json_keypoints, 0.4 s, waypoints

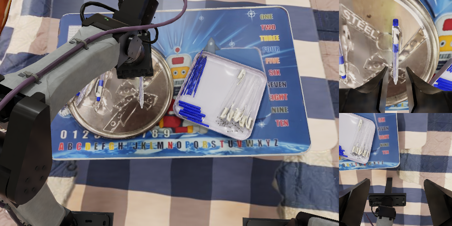R 276 -300 321, 48 -2 -87, -1 -100 1, 87. L 364 104 55, 35 -2 -94, 8 -100 5, 27. Camera 53 8 733, 30 3 -95, 4 -100 -2
{"right": {"points": [218.3, -298.2, 425.8, 277.2, -246.8, 320.2, 275.7, -353.8, 321.6]}, "left": {"points": [322.9, 106.4, 167.6, 366.4, 80.9, 56.2, 362.5, 127.9, 53.9]}}

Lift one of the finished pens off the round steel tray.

{"left": {"points": [326.7, 104.5, 158.5, 369.3, 79.4, 46.8, 365.3, 126.1, 44.6]}}
